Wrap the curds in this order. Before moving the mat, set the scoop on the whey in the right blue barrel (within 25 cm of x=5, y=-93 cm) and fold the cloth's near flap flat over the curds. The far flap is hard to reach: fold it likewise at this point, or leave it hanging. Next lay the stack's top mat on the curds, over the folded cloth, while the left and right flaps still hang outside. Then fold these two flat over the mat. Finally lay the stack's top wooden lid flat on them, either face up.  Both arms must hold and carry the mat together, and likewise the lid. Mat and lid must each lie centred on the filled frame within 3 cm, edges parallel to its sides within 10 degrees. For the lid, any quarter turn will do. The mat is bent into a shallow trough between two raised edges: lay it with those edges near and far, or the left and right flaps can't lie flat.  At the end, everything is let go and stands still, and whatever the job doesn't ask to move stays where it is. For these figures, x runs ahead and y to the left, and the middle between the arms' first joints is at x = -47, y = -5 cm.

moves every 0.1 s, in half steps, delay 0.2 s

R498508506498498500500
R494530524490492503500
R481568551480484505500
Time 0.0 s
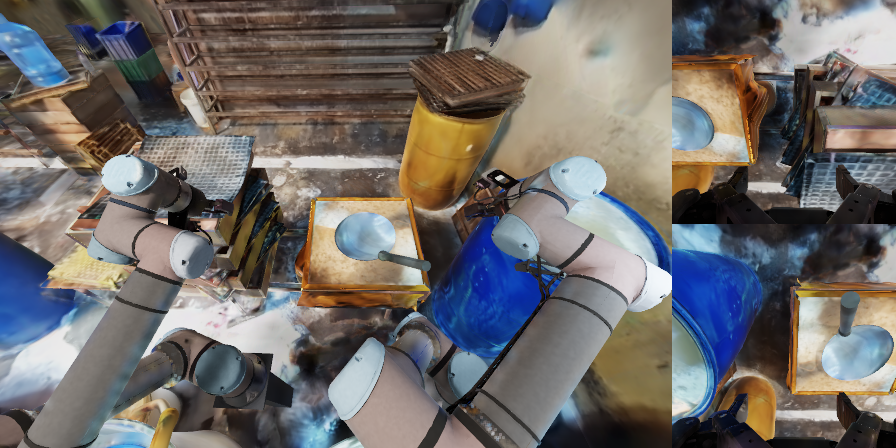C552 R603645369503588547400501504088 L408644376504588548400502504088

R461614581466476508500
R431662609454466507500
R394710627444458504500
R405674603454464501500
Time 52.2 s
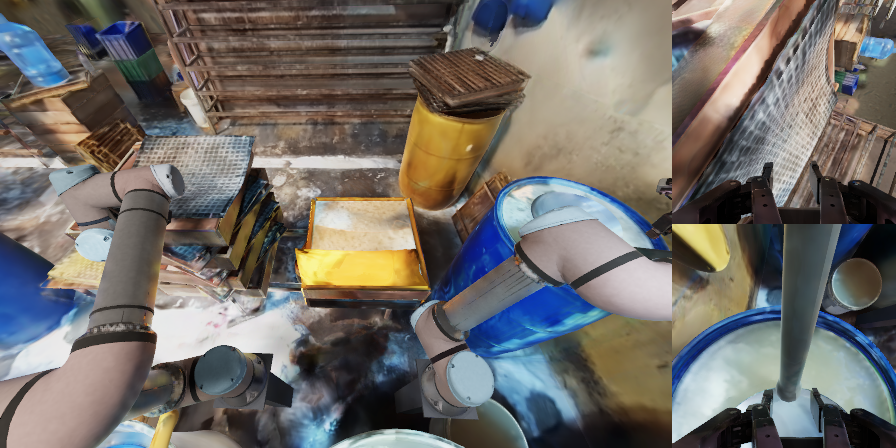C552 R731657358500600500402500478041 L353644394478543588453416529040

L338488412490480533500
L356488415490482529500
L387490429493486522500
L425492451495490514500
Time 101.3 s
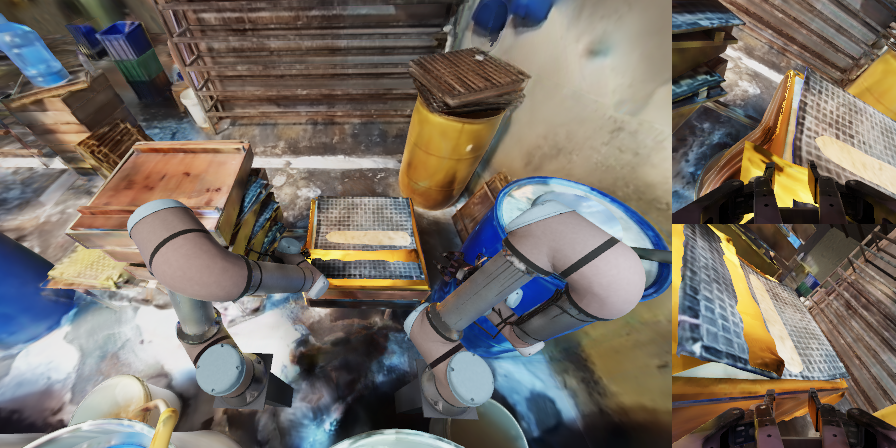C552 R606747396447540575538432563036 L459746405525561575588453508036

R508524534488510507500 L471530520501528508500
R506522532490510507500 L473530520501526508500
R506522532490510507500 L475530518501526508500
R506522530492510507500 L477530518503526508500
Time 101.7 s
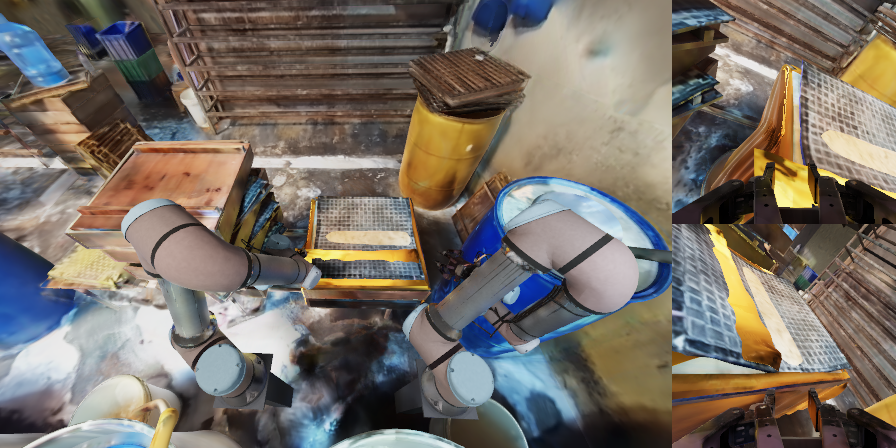C552 R608749400449542575542436564036 L455749407531561573590457498036

R506520530492510507500 L479530515503524508500
R504520528492510507500 L479528515503524508500
R504518526492510505500 L481526513502522506500
R504518524492510505500 L483524513502520506500
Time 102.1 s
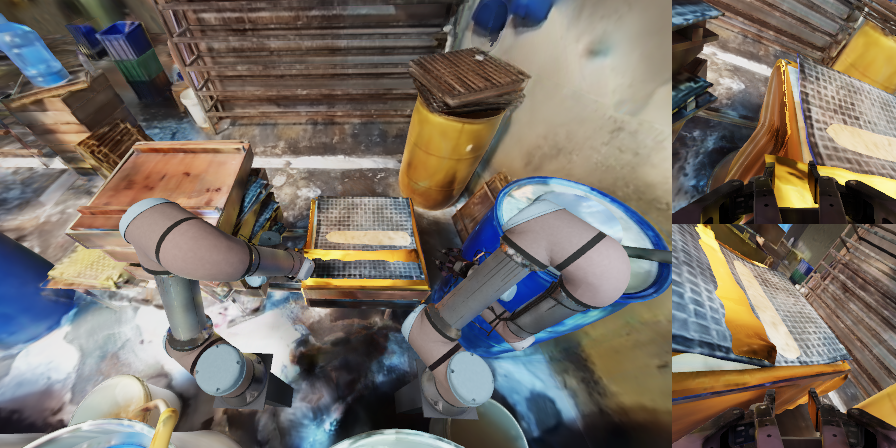C552 R609752403451543576547440564036 L452752410536562570591460489036

R501514520494508504500 L487520511500516504500
R501512518496508504500 L489520509500514504500
R501510516496508504500 L491518509500514504500
R501510514496508504500 L492518507500512504500
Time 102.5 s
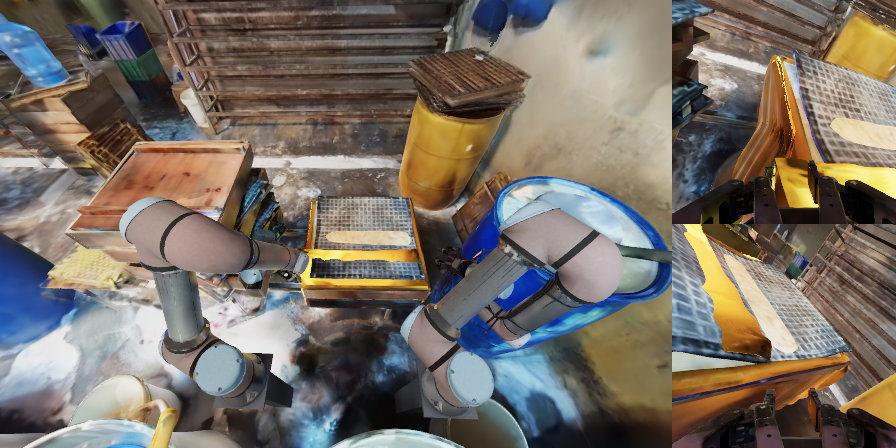C552 R609754406454545577551442564036 L449755411540562567591463481036

R499510512498508504500 L492518507500512504500
R499510512498506504500 L494518506500510504500
R499510512498506502500 L494516504500510504500
R499508510 L494516504500510504500
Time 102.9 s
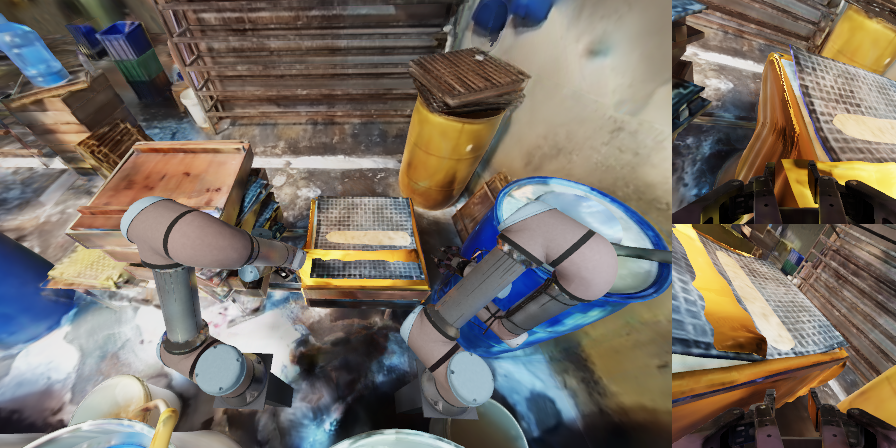C552 R610755408456545578554444563036 L448756413542563566590464476036

R499508510498504502500 L494514502500508504500
R499506508 L496512502500508502500
R499506508498504502500 L496512502500506502500
R498506506 L498510502500506502500
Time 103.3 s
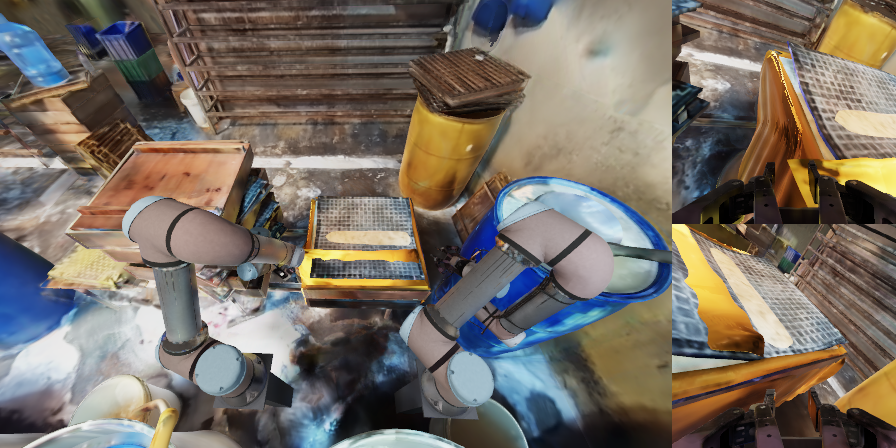C552 R610756409457545578556445562036 L447758413543563564590466473036

R498506506498504502500 L498510502500506502500
R498506506 L498510502500506502500
R498506506 L498510502
R498504506498504502500 L498510502500506502500
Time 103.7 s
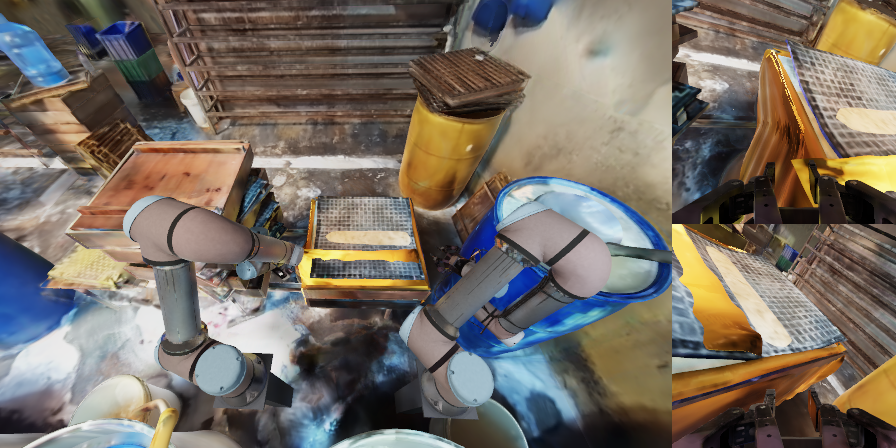C552 R610756410458545579557446562036 L446759414544563564590467471036

R498504506 L498510500
R498504506 L498510500
R498504506 L498510500500506500500
R498506506498502502500 L498510500
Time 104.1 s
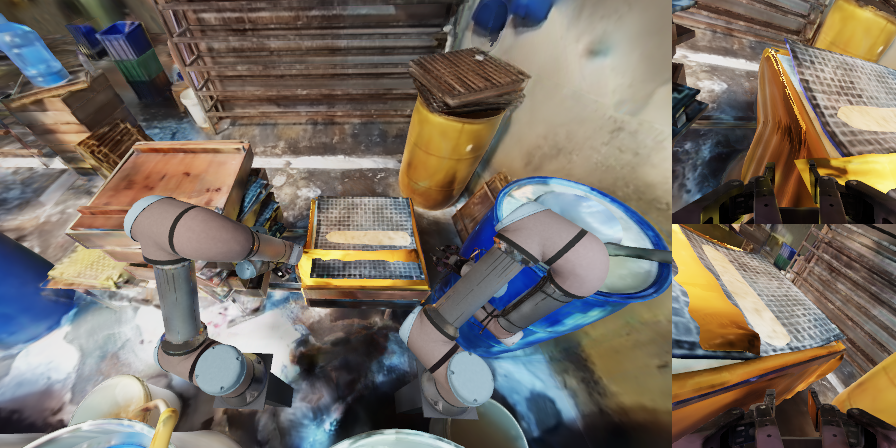C552 R610756411459545579558447561036 L446760415544564563590468469036

R498506506 L498510502500506502500
R498504504 L500508500
R498504502 L500506500
L502504498
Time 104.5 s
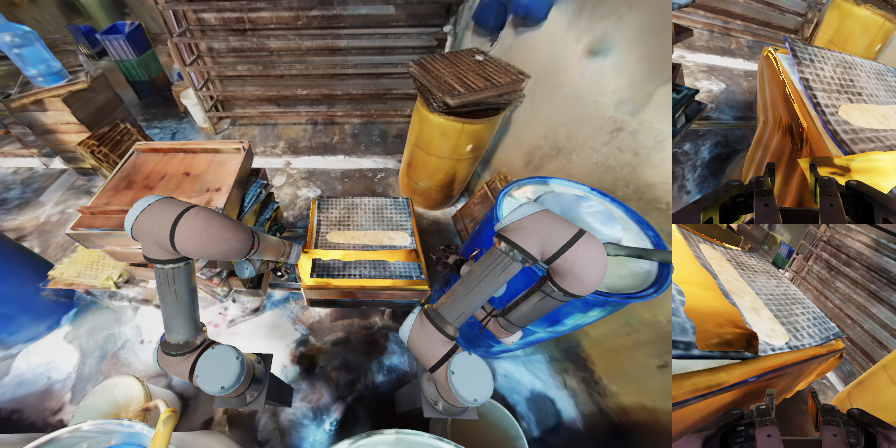C552 R610757411459546579559447561036 L445760415545564563589469467036

L502504498
L502504498
L502504498
hold
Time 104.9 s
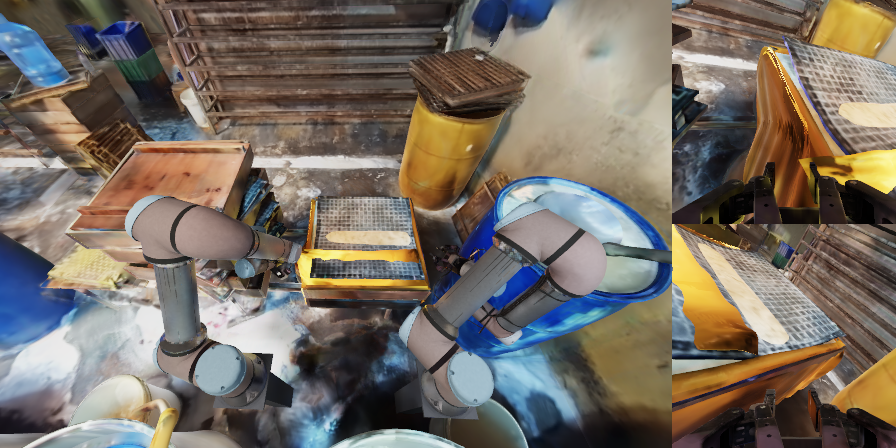C552 R610757412460546579560448561036 L445761415545564562589469466036

hold
hold
hold
hold
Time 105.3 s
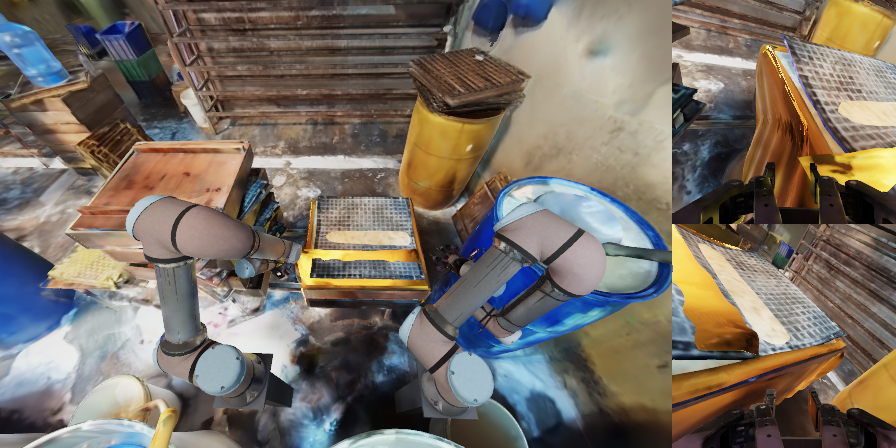C552 R610757412459546579560448561036 L446761415546564562589469466036

R500510502 L500510500
R498520502 L500522500500500498500
R498528502502500502500 L500534500
R496534502 L500542498498502498500
R496530502 L500538498
R496532502502498502500 L500540498
R496534502 L502542500
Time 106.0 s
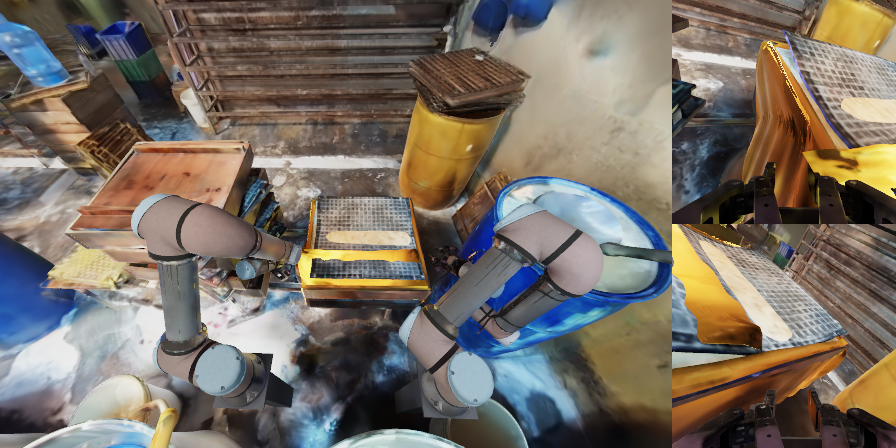C552 R610760412459545579560448561036 L446765415546564562589468466036

R496536502502496502500 L502544500498502498500
R496538502 L502548498
R496532502 L502540498
R496536502 L500540500
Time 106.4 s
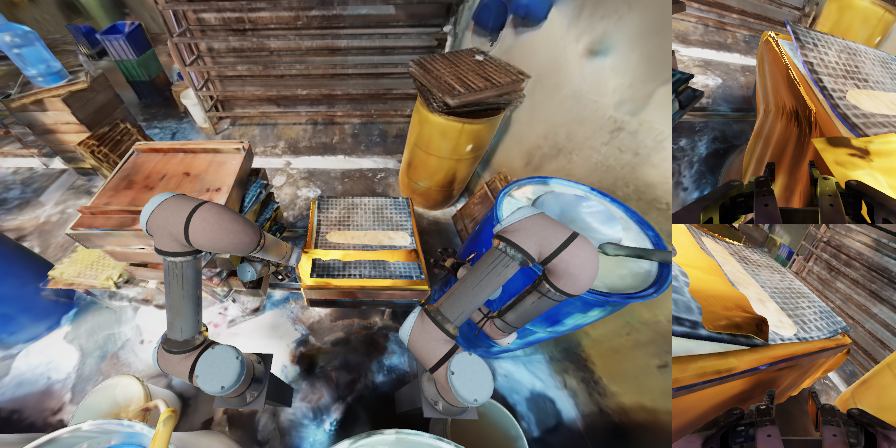C552 R609765412458545579560448561036 L446770415547564561588468466036

R496538502502498502500 L500542500
R496542500 L500544500498502498500
R496546500504496502500 L500546500
R496546500 L500548500
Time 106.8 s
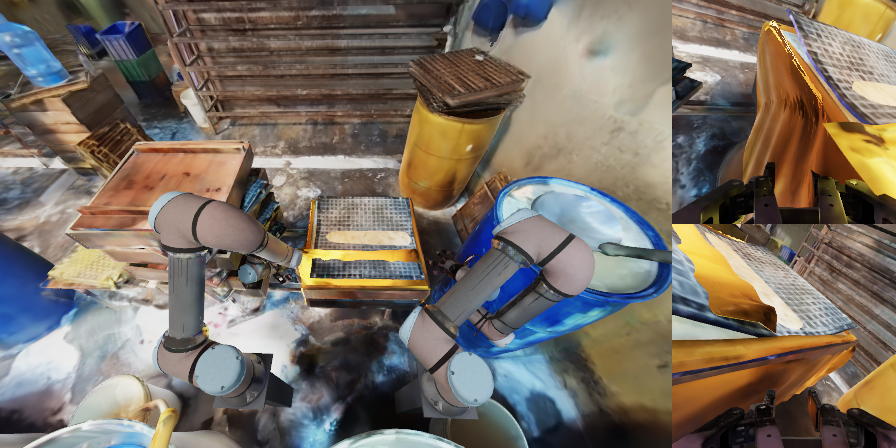C552 R609769412457544579559448561036 L446775414548564560588467465036

R498548500 L498548500
R498548500502498502500 L498550500498502498500
R498546500 L498546500
R496544500502498502500 L504546502
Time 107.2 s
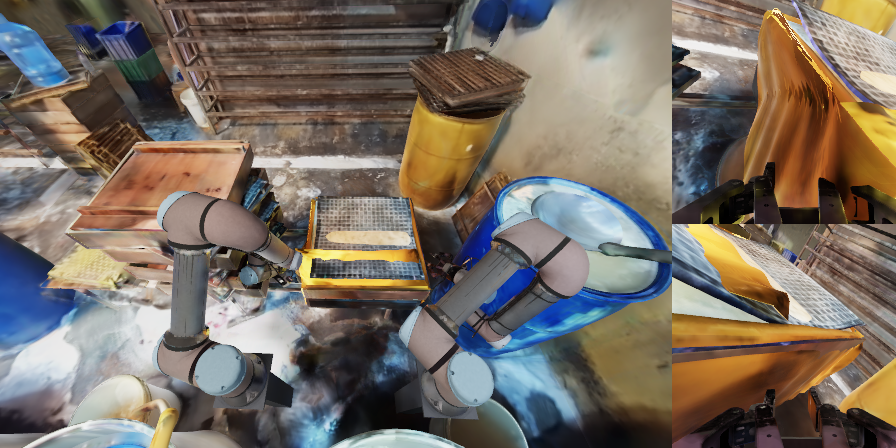C552 R608775412456543579559447561036 L446780414549564559587466465036

R492544503 L508546501
R488544503502496502500 L512546501498502498500
R486546503 L514546501
R484546503500496502500 L518546501498504496500
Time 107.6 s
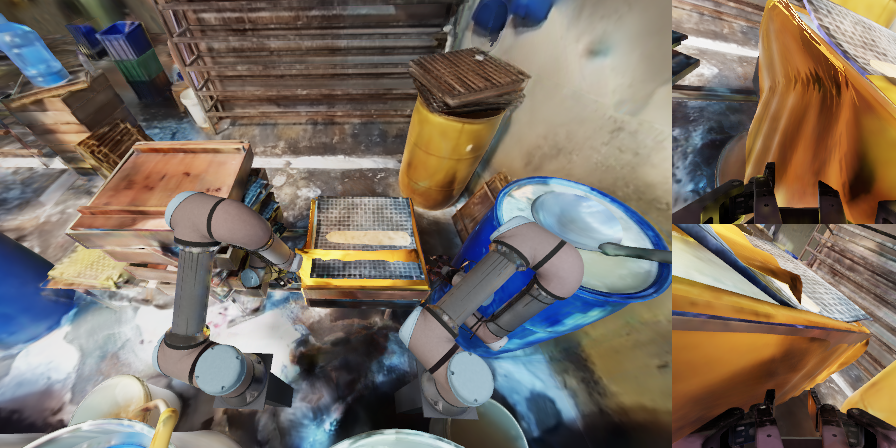C552 R608780412455542579559447562036 L446786415549564558587465465036

R484544503500496502500 L518544501
R484542503 L518542501
R486538503500496502500 L516540501500504496500
R488532501 L514532501
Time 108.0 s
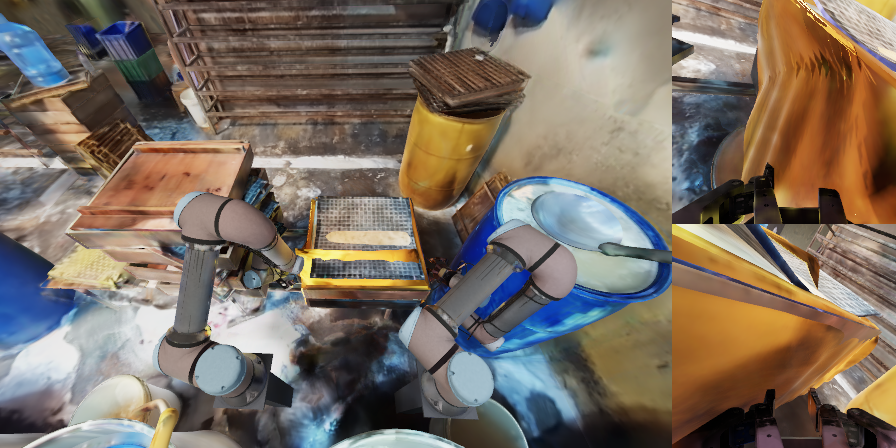C552 R606786413454542578558447562036 L448792415551564557586464464036

R488524507 L513526507
R489518513 L511518513
R489514517 L511514517
R491510521 L511512519
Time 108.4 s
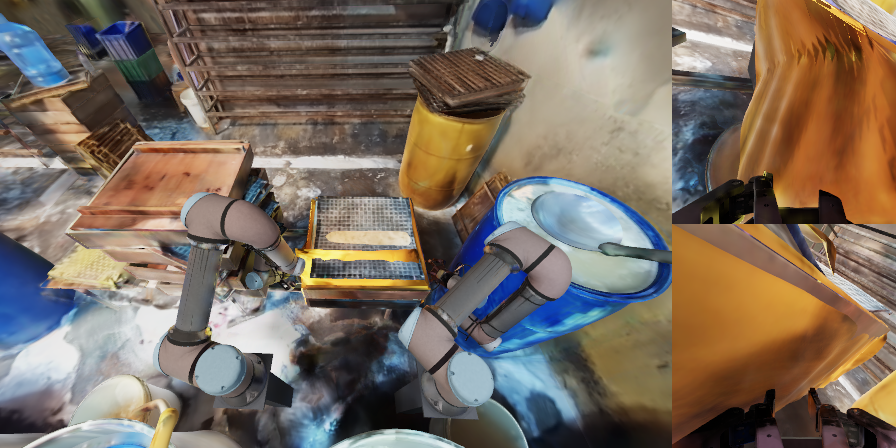C552 R605790413452541578557448563036 L449796415552564557585463463036

R493510520 L511510517
R495506518 L509508517
R497504518 L507504518
R499502516 L503502516
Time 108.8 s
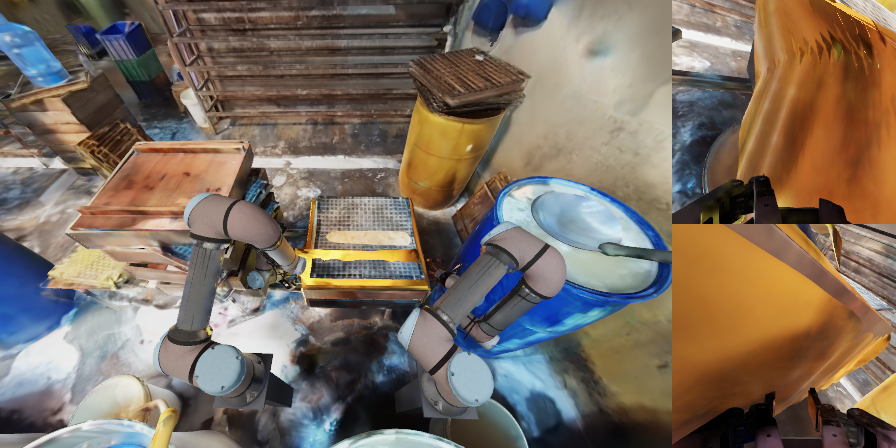C552 R603791415452541578557448563036 L450797417552563557585463463036

R499502516 L503502516
R499502514 L501500514
R499502514 L501500512
R501500512 L501500510
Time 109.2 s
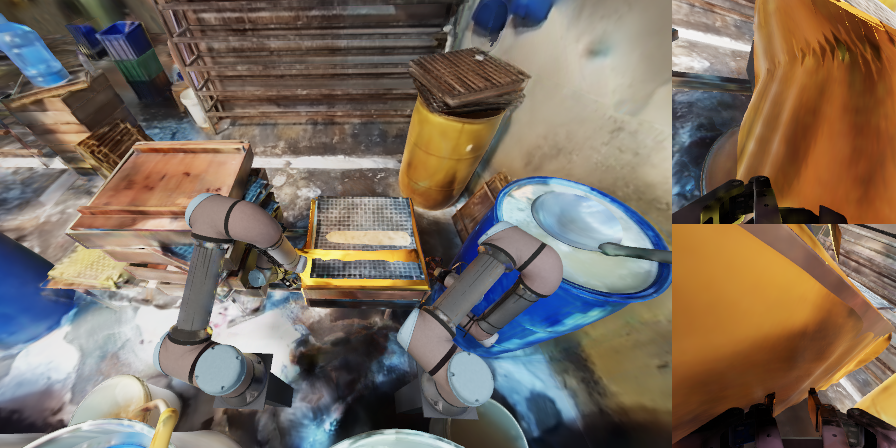C552 R603791417452541578557448563036 L451798419553563557585463463036

R501500510 L501500510
R501500508 L501500508
R501500508 L501502508
R501500508 L499502508
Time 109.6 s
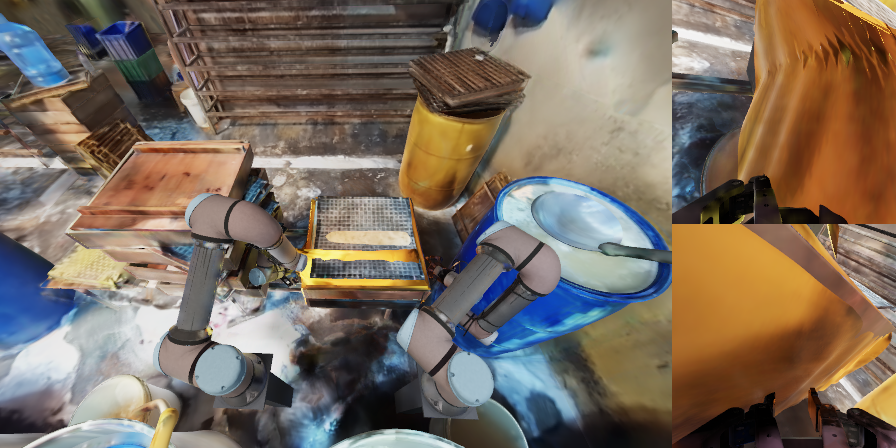C552 R603792419452541577557448563036 L451797421553563557585463463036

R501500508 L499502508
R501500508 L499500508
R501500508 L501500508
R501500508 L501500508
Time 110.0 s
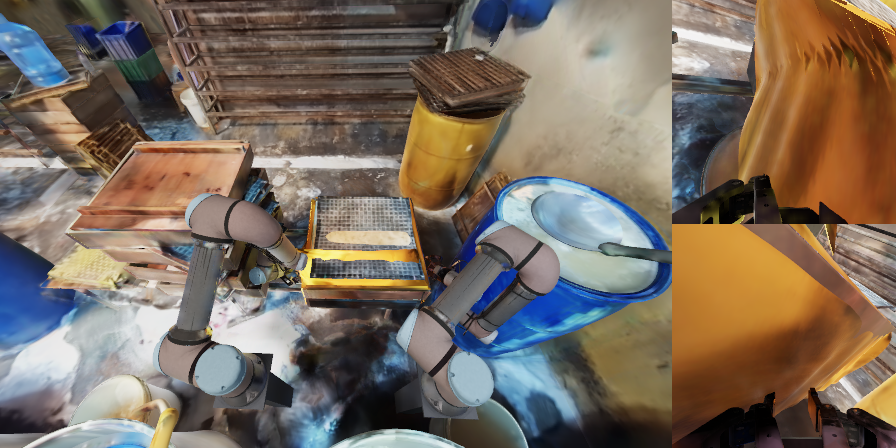C552 R603792420452541578557448563036 L451798422553563557585463463036

R499500508 L501500508
R499500508 L501500508
R499500508 L501500508
R500500506 L500500506
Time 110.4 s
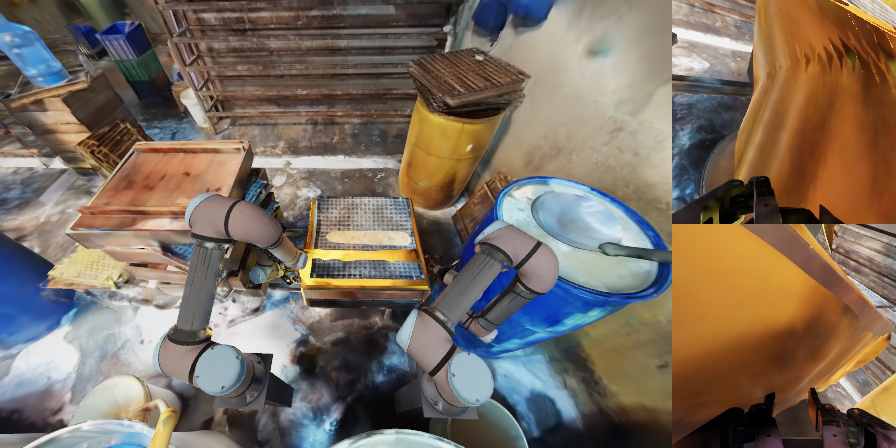C552 R603791421452541578557448563036 L451798423553563557585463463036

R500502504 L500500504
hold
hold
hold
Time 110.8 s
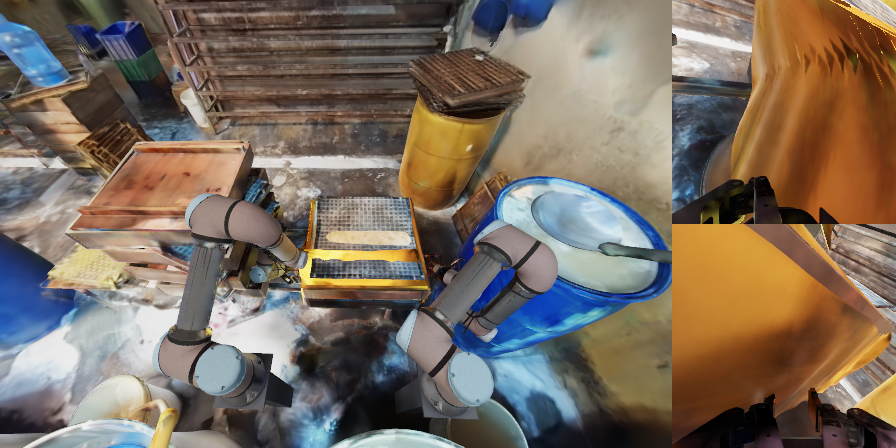C552 R603791422452541578557448563036 L451798424553564557585463463036

hold
R510498501498504502500 L494496502513504513500
R522496501494510502500 L488492503524508524500
R530494502492514505500 L484486505534510536500
R538490501490518505500 L482480507541514541500
R540484501488522505500 L480474507543512547500
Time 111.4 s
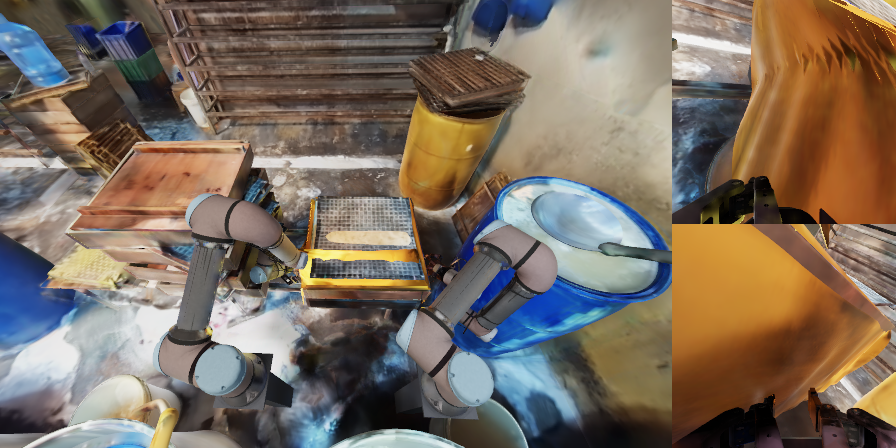C552 R604792422453542578559449563036 L450798424551564558586468460036

R538478501488524503500 L476470508543512549500
R536474502488528503500 L474466508542510553500
R534470504488530501500 L473462510538510556500
R532466504490528499500 L475458510534508558500
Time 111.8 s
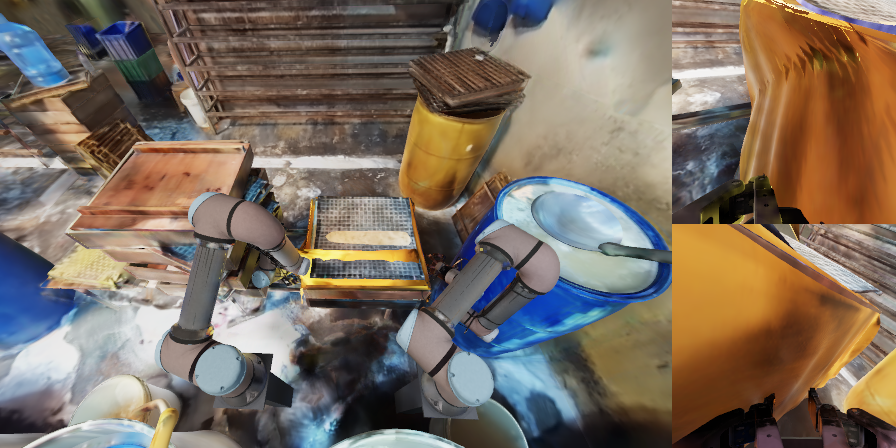C552 R608791422459544579565453560036 L448795425542561567587492452036

R530462504492528497500 L475456510530508558500
R524466504496522494500 L480462507523506547500
R524466504497520492500 L480460507521504545500
R522464503497518490500 L480458507519504545500
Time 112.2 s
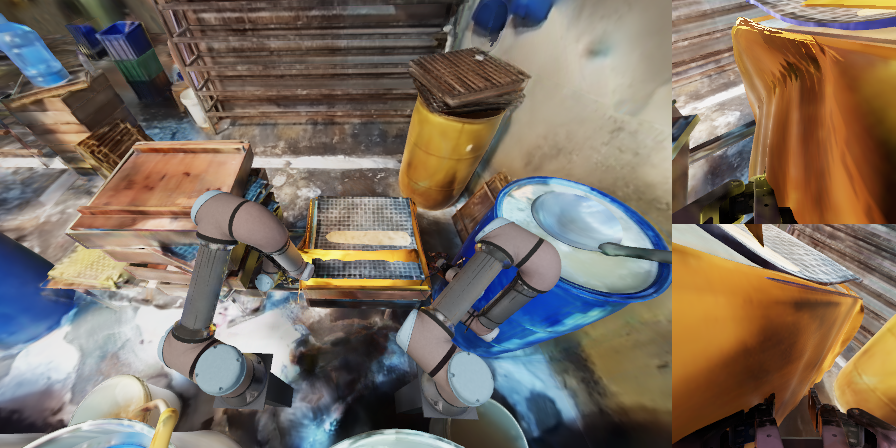C552 R612787422468548582571456554036 L445791426530560574584520450036

R520466503497516490500 L482460505517504541500
R520464503497514486500 L482458505515504543500
R520462501497512484500 L482456505513506545500
R518462501497510484500 L484458503511506543500
